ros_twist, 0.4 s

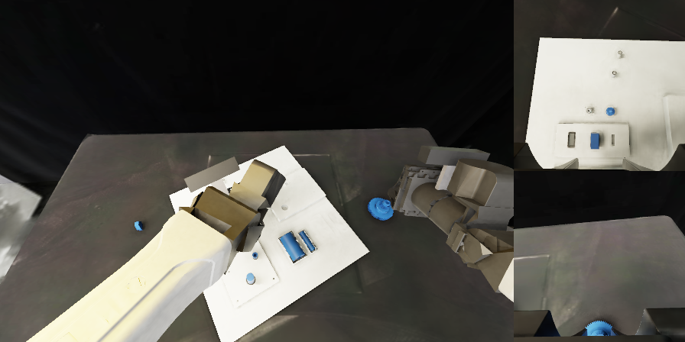R 391 -317 92, 81 -15 -56, -18 -98 0, 26. L 340 67 80, 51 21 -84, 42 -91 3, 50. Camera 173 26 553, 56 -3 -83, -7 -100 -1

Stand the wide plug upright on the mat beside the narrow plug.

right_twist: {linear: {x: 0.000, y: 0.000, z: 0.000}, angular: {x: 0.00, y: 0.00, z: 0.00}}
right_gripper: {position: 0.027}
left_twist: {linear: {x: 0.016, y: 0.021, z: -0.058}, angular: {x: 0.02, y: 0.04, z: 0.04}}
left_gripper: {position: 0.050}
